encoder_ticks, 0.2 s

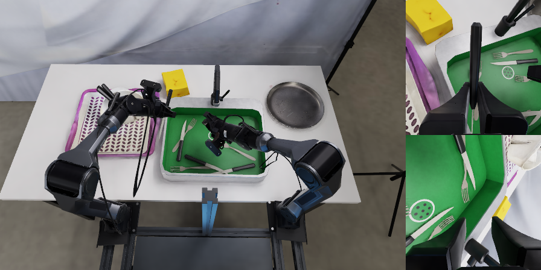R joints 47 93 -44 -14 -5 -88, 319 -27 134, 58 51 -63, 31 57 76, 32. L joints -18 86 -61 -28 38 27, 353 131 200, 46 -42 -78, -47 -86 19, 9. Camera -170 3 974, 47 -1 -88, -2 -100 0
2584,3111,1550,1884,1990,1047,32,1842,3025,1353,1725,2485,2359,9

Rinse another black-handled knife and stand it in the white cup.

2570,3140,1486,1946,2137,1074,32,1884,3013,1386,1694,2366,2360,0
